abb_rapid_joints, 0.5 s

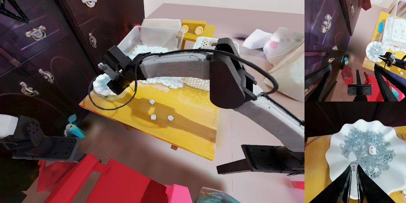R joints 65 157 137 -26 1 3, 285 217 24, 30 62 -72, 89 -46 -2, 15. L joints 12 77 99 -83 5 11, 280 445 318, 50 2 -87, 0 -100 -2, 98. Camera -83 0 424, 59 6 -81, 5 -100 -3
T_ROB_R: MoveAbsJ [65.3,156.9,136.5,-26.3,0.6,2.9], vmax, fine, tool0;
T_ROB_R: g_MoveTo 15.1;
T_ROB_L: MoveAbsJ [12.3,77.1,99.1,-82.7,5.1,10.8], vmax, fine, tool0;
T_ROB_L: g_MoveTo 98.2;

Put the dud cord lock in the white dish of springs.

T_ROB_R: MoveAbsJ [65.0,157.5,137.4,-21.5,-0.3,1.8], vmax, fine, tool0;
T_ROB_R: g_MoveTo 10.3;
